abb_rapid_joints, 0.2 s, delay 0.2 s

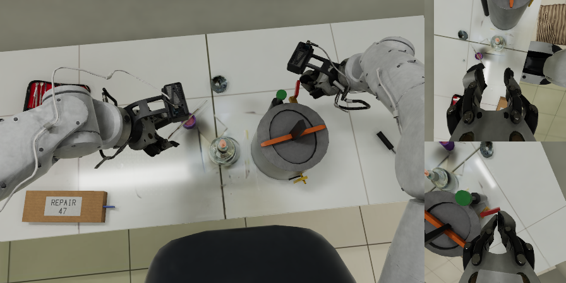R joints 45 -81 -103 -79 28 -44 -12, 534 -273 169, 28 41 -87, 83 -56 0, 0. L joints -50 -47 44 -109 -13 -27 -31, 403 78 279, 12 -54 -83, -98 -20 -1, 39. Camera 188 6 993, 26 -3 -97, -10 -100 0
T_ROB_R: MoveAbsJ [45.0,-80.7,-102.7,-78.8,28.2,-44.3,-11.7], vmax, fine, tool0;
T_ROB_R: g_MoveTo 0.0;
T_ROB_L: MoveAbsJ [-49.9,-47.4,44.4,-109.2,-12.6,-26.9,-30.9], vmax, fine, tool0;
T_ROB_L: g_MoveTo 38.7;

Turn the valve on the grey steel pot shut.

T_ROB_R: MoveAbsJ [44.9,-79.7,-99.6,-78.2,29.0,-43.1,-8.3], vmax, fine, tool0;
T_ROB_L: MoveAbsJ [-49.9,-47.5,44.7,-109.4,-12.5,-26.9,-31.3], vmax, fine, tool0;
T_ROB_L: g_MoveTo 39.6;
